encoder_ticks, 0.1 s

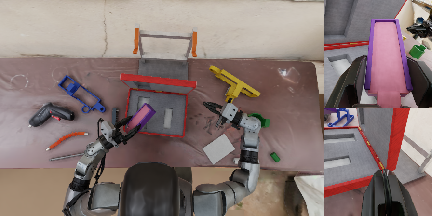R joints -22 -51 -6 10 35 -1 71, 303 -174 166, 45 86 -25, 89 -43 12, 0. L joints 14 45 12 -42 -64 23 -27, 222 90 172, 64 -77 -6, -70 -61 37, 44. Camera 158 2 860, 17 -1 -98, 4 -100 2
1793,1467,1982,2162,2448,2039,2860,0,2213,2564,2184,1567,1325,2315,1742,44

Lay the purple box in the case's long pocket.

1735,1467,1975,2142,2481,2142,2764,0,2164,2566,2167,1539,1305,2362,1889,0
